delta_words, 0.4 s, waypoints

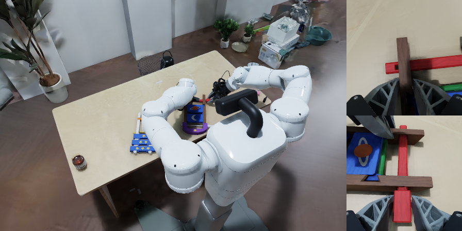R 220 1071 968, -64 77 5, 4 -3 100, 22. L 77 1074 948, 6 89 46, 99 0 -14, 16. Camera 1099, 0 78 62, 100 0 0

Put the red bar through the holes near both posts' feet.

R left 6 away 2 tipaway 0 close 6 L right 0 tipaway 0 close 16
